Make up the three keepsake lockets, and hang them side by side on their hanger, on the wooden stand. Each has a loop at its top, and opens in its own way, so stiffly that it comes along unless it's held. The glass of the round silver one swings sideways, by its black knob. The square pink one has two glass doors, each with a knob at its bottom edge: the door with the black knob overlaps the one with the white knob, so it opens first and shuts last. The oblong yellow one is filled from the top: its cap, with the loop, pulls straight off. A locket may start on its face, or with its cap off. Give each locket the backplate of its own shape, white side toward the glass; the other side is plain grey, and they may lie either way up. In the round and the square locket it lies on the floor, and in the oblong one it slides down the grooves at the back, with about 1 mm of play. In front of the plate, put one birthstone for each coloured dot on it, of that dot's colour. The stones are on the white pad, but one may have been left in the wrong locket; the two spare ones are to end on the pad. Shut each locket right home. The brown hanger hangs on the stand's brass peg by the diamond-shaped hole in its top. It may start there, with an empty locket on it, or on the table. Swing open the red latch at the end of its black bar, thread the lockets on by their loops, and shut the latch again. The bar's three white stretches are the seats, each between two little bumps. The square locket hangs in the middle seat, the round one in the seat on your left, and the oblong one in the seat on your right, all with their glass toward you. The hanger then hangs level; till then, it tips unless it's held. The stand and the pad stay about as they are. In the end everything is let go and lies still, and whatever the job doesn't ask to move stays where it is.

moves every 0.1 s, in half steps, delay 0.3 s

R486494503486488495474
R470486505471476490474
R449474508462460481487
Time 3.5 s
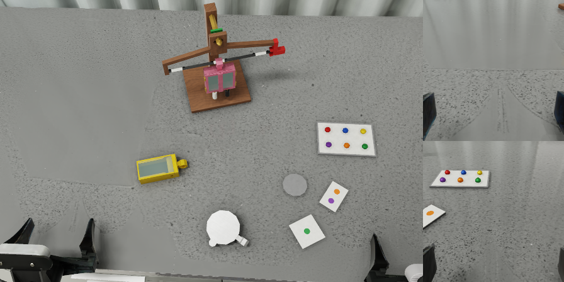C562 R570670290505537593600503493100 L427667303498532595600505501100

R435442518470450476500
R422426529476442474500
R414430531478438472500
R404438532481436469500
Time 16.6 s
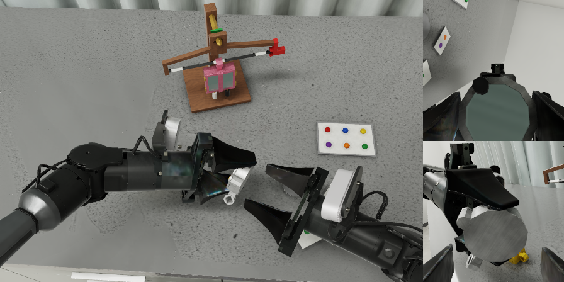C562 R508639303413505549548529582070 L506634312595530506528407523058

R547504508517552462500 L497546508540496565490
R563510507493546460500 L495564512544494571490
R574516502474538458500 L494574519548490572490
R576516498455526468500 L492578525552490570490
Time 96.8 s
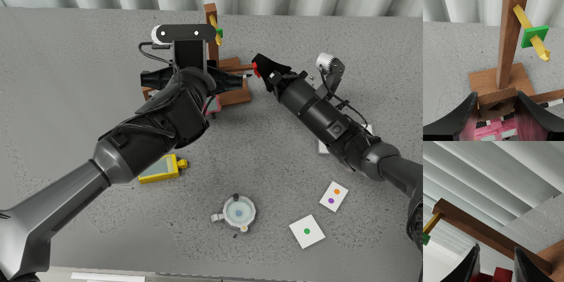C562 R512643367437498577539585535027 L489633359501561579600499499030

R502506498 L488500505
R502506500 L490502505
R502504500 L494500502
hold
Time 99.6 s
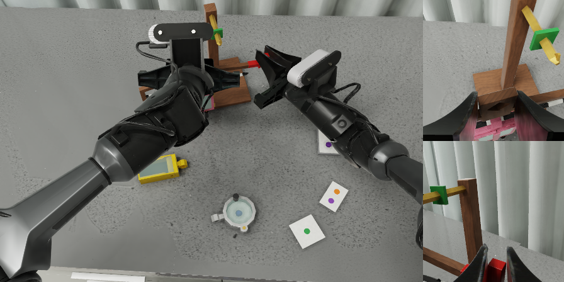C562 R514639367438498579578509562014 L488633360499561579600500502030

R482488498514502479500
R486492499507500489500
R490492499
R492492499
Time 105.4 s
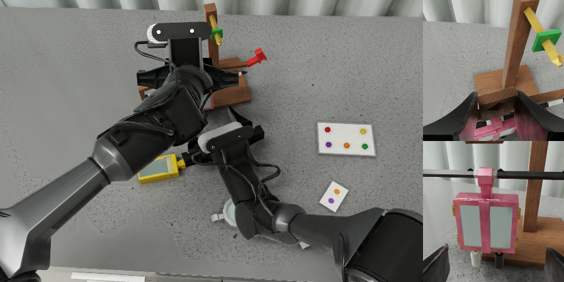C562 R488663350464516592593503536078 L487633360498561580600500502030

R500492498
R500496500
hold
hold
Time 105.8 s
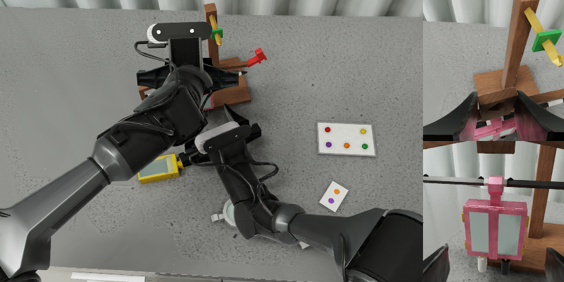C562 R487661350462514591592502538078 L487633360498561580600500502030

hold
R489502515500508500500
R479502532500514500500
R479506540498514500500
R487518539496512498500
R493522537494506497500
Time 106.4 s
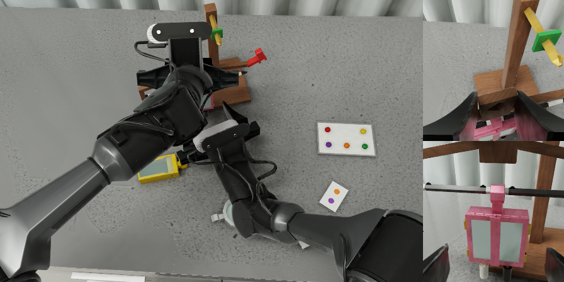C562 R486660350462513592592502538078 L487633360498561580600500502030

R495522537494502497500
R500520526494502497500
R501520516494502497500
R501518506494500497500
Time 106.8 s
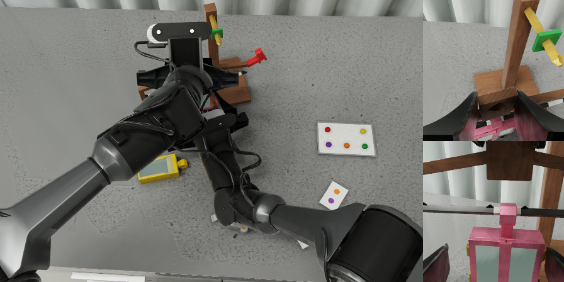C562 R482658357467510594594503533078 L487633360498561579600500502030

R502518504494500499500
R502518504494500499500
R504518504
R504516504
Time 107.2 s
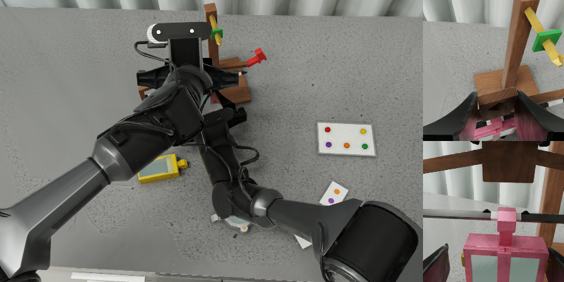C562 R481658359468511594595502532078 L487633360498561579600500502030

R502510502
R502506502
hold
hold
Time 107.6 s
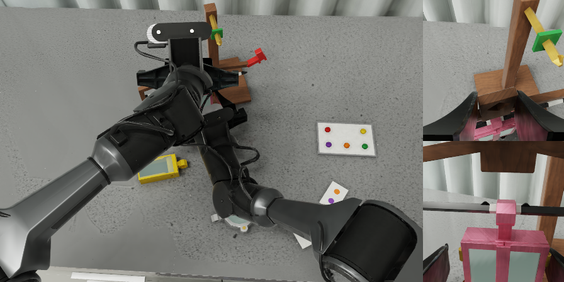C562 R482660359468513594595502532078 L487633360498561579600500502030

hold
R500500500500500500460
R500500500500500500460
R500500500500500500460
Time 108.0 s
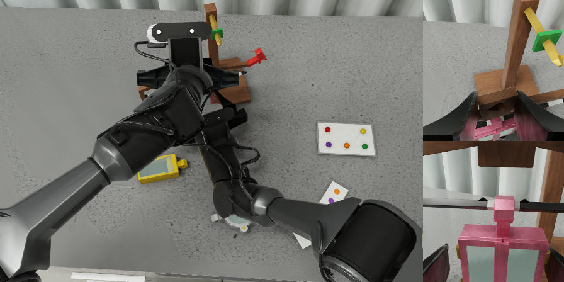C562 R482661359468514594595502532078 L487633360498561579600500502030

R500500498500500500460
R500500498500500500460
R500500500500500500460
hold
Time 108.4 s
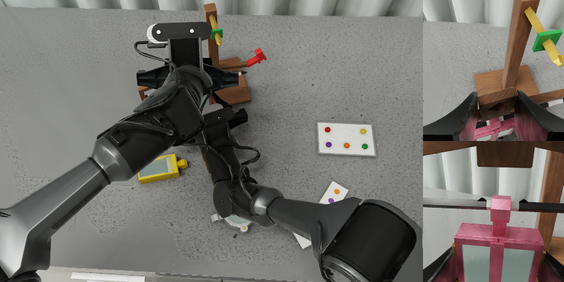C562 R482661359468514594595502532062 L487633360498561579600500502030

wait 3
R500496498500490498490
R500494498498480494490
R502492496495474492490
R502488496495472492490
R502488496498480496490
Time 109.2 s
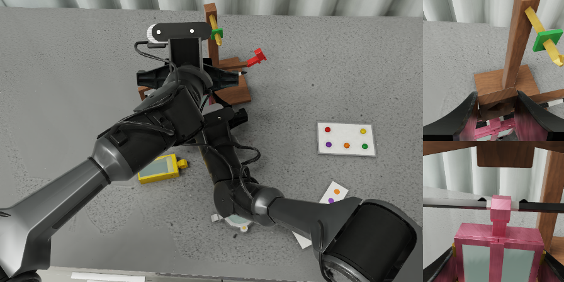C562 R482661359466514593594502534062 L487633360498561579600500502030

R500488498500488500490
R500488498
R502488498
R502488498
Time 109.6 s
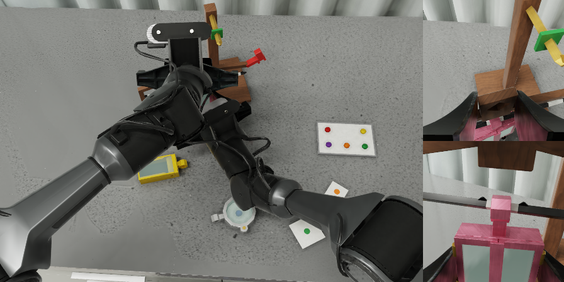C562 R482661359455518587589499546062 L487633360498561579600500503030

R502488498
R502490498
R500490500
R500490500
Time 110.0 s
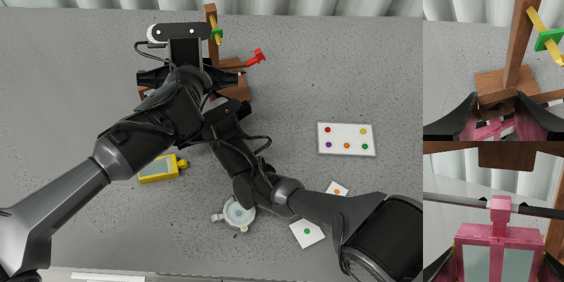C562 R482661359454519587588500547062 L487633360498561579600500503030

R500492500
R500492500
R500494502
R500494502
R500496502
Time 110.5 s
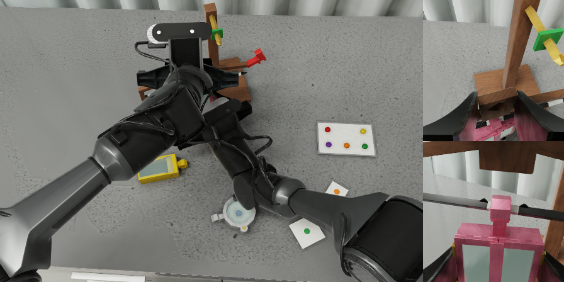C562 R482661358454519587588500547062 L487633360498561579600500502030

R500496502
R500496502
R500496502
R500496502
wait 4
R510496503498504500490
R521498506496506498490
R533498509498510498490
R543502510496514498490
R549504512498516498490
R551506512498516498490
R551506512498516498490 L498504500
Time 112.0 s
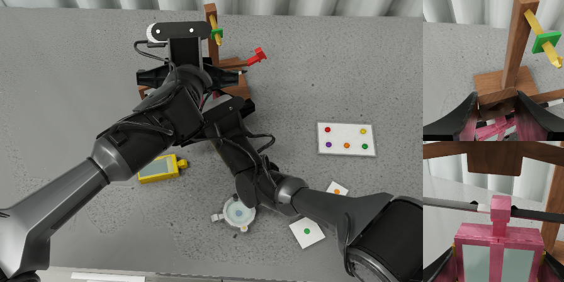C562 R485659359456519588589500545062 L487632360499560580600499502030

R549506510498516498490 L498504500
R549508510498514498490
R549508510498512498490 L498504500
R549508510500508498490 L498504500
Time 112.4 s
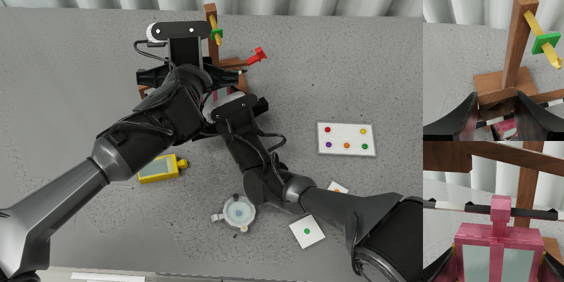C562 R492659361463519591592500538062 L487632360499560580600499502030

R547508508
R545508508
R541508507
R541508507
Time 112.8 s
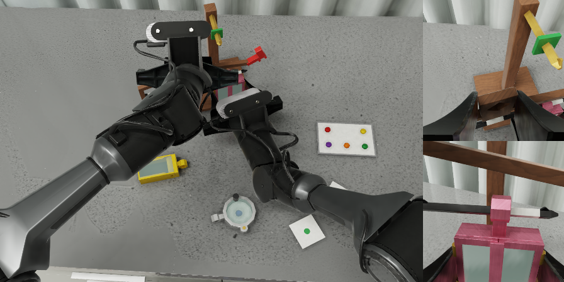C562 R499659363468519593595500532062 L487632360499560580600499502030

R541508507
R541510507
R541510507
R528512502
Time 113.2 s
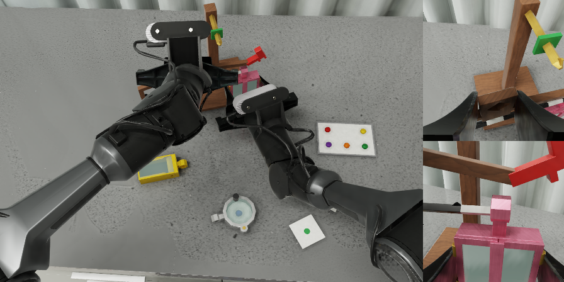C562 R506659365469519593595499532062 L487632360499560580600499503030

R514512499
R504512496
R502512496
R502514496
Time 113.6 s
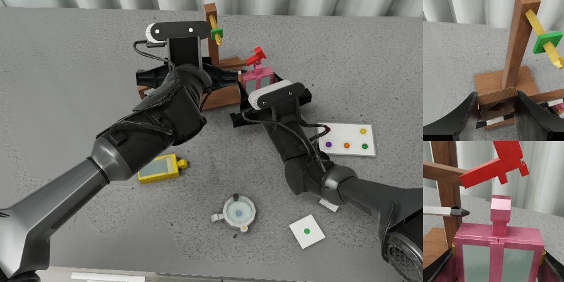C562 R512659367469518593595500532062 L487632360498560580600499503030

R502514496
R502512498
R500508498
R500506500
R500506500
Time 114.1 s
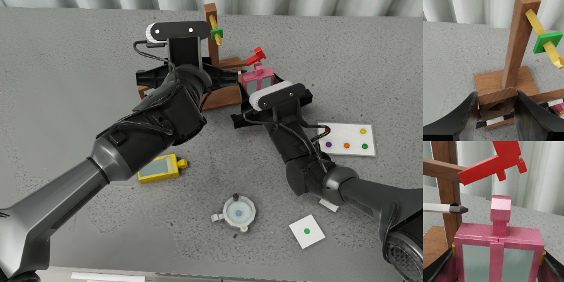C562 R512659366469519593595499532062 L487632360498561580600499503030

R500504500
R500504500
R500504500
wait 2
R510506475502498500490
R518508450504498500490
R521504434495492486490
R518490430488484475490
R511488435475476460490
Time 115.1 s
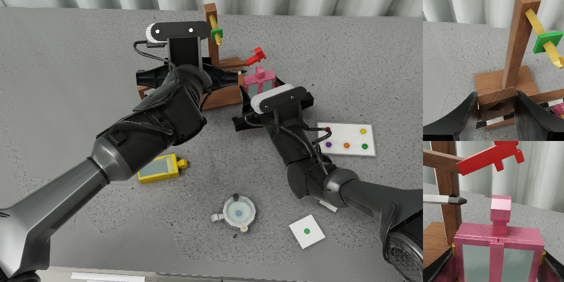C562 R514661364469520593595499532062 L487633360498561580600499503030

R507502441465472447490
R509522439459470437490
R511530437456468433490
R511532435454464434490
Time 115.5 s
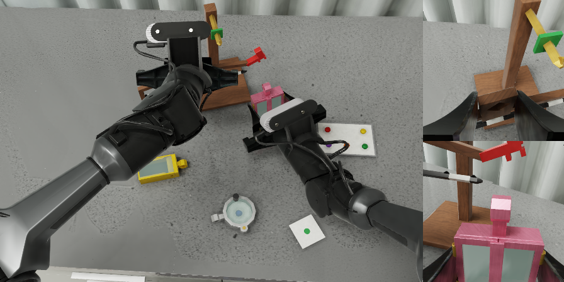C562 R516659353464530588591491540062 L487633360498561580600499503030

R514534433454464436490
R514538433453460438490
R514542431449462440490
R512544433447460440490
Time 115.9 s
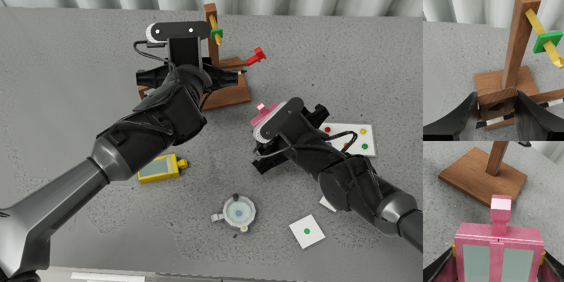C562 R518661342465560571575472560062 L487633360498561580600499503030

R515546435445460438490
R515552439443462439490
R517556440441462439490
R520558448445470448490
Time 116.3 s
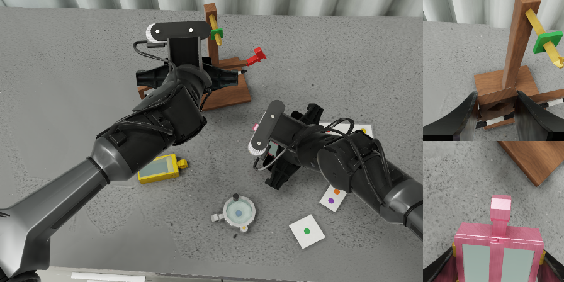C562 R521663333474583550551468580062 L487633360498561580600499503030

R522558454450478456490
R521560460459486465490
R521560464464492473490
R521546466470496478490
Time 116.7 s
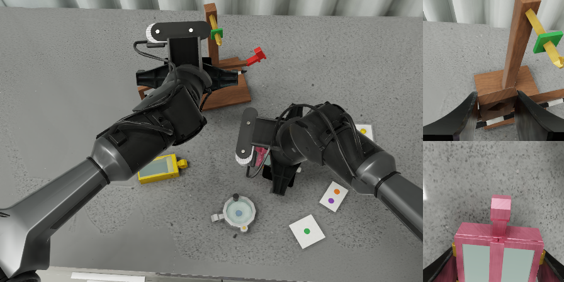C562 R521667328489596527527477593062 L487633360498561580600499503030

R521534466475498484490
R521524466479498486490
R521520464479498486490
R521520464479498486490
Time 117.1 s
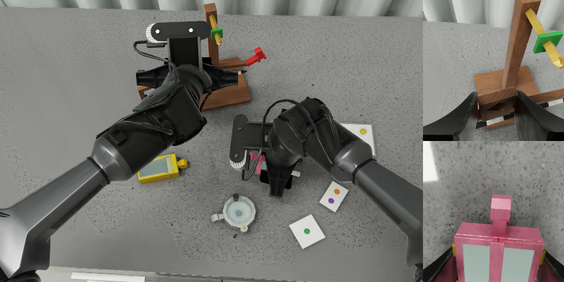C562 R521671328496598519522483596062 L487633360498561580600499503030

R521522466479498486490
R519518468481498488490
R516512475485500491490
R512506481489500493490
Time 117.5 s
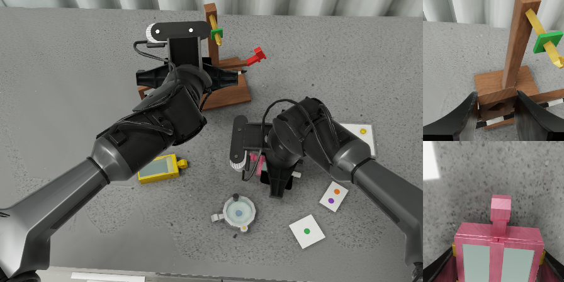C562 R522672327497599517522484596062 L487633360498561580600499503030

R507504487494500497490
R503504494
R502502496
hold
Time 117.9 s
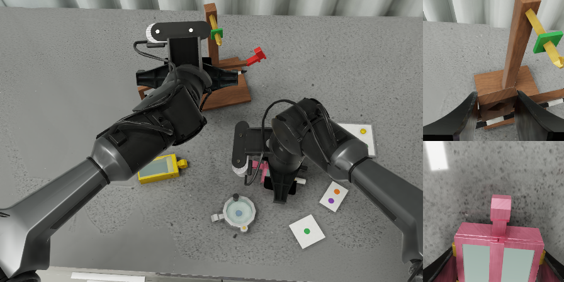C562 R524674324501599511521489597062 L487633360498561580600499503030

R500502498498500500514 L496492476498504500490
R500502500500500500514 L492484453498506500490
R500502498500500500512 L503472444498508500490
L520460446500508498490
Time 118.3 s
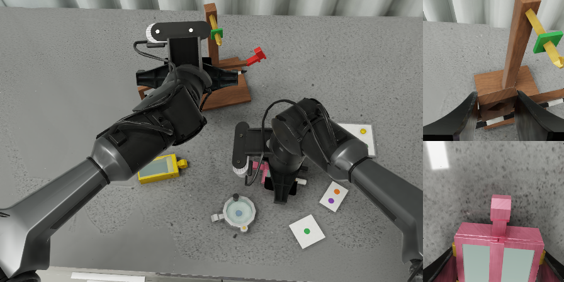C562 R524674324501599511520489597062 L487633360498561580600499503030

L546462470500510498490
L566464492500510498490
R502486500504500504500 L568472516502510498490
R502468500510500505500 L561488531500508498490
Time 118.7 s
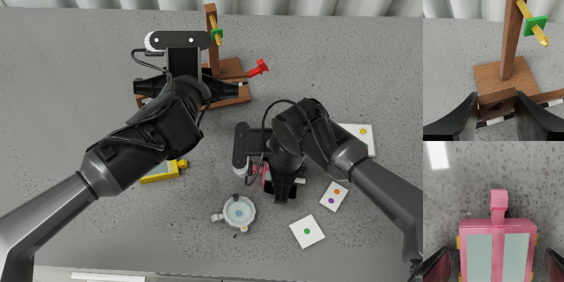C562 R524674324501599511520489597075 L488630353501562579600500498030

R500456500515500509500 L539496533
R498450502517500511500 L521496532
R498466504513500507500 L505490530
R497480506508500505500 L497486530
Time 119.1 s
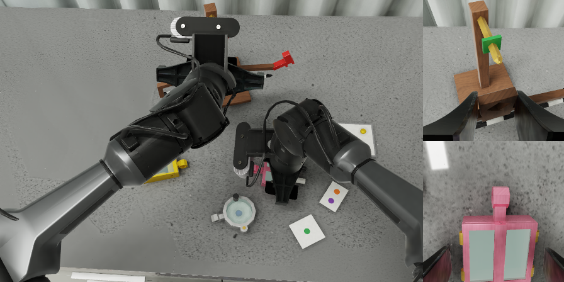C562 R524672323501599512520488597075 L498627355505562579600500493030

R497490506506500503500 L498484520
R497492506506500503500 L501484510
R497492506506500503500 L502484504
R495492506506500503500 L502484500
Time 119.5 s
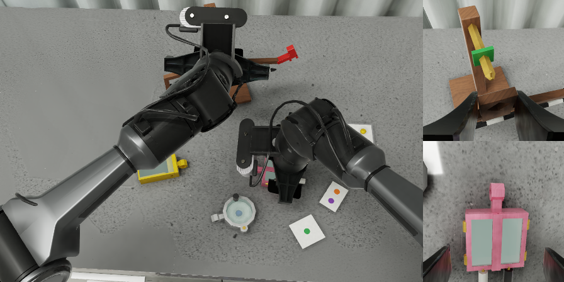C562 R524668323498599516521485597075 L500628360505563578600501493030

R495494506 L504484500
R498496504 L504486500
L502488500
L502490500
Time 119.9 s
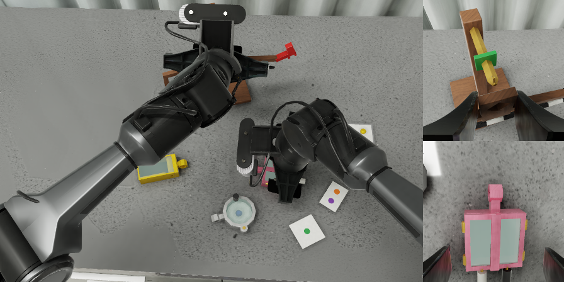C562 R524667323497598517521484596075 L499628361505563578600501493030

L502492500
L500492500
L500494498
L500496498
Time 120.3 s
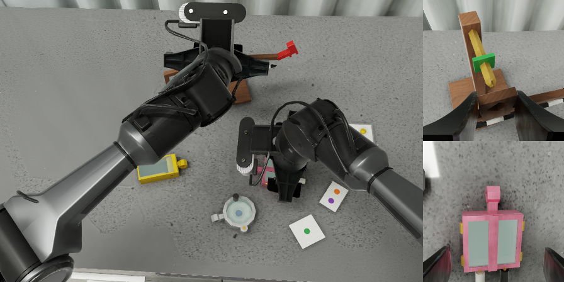C562 R524667324497598518521483596075 L500627361506562578600500493030

hold
hold
hold
hold
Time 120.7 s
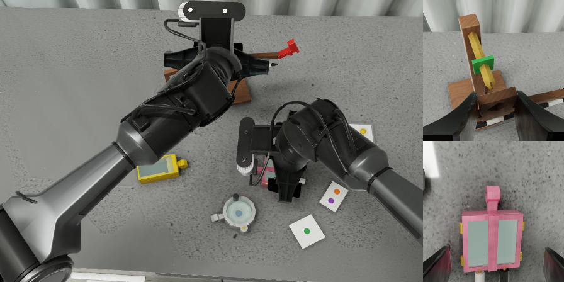C562 R524667324497598518521483596075 L500626361506562578600499493030

L498502504
L499502508
L499502512
L499502514
L500504518
L500508520
L500512522
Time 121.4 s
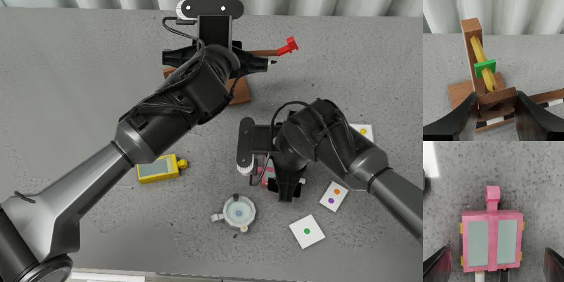C562 R524667324497598518521483596075 L499625362507561579600498493030

L502512524
L498512528
L495514533
L492516527
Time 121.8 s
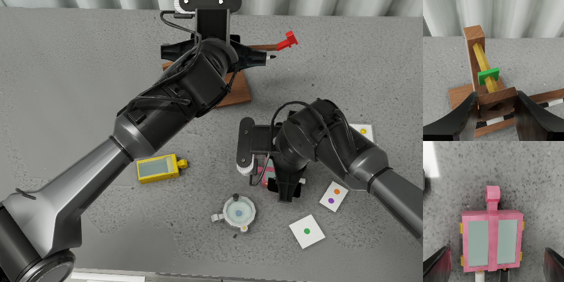C562 R524667324497598518521483596075 L499624364508561579600498492030

L492518521
L493520515
L495518512
L495518512
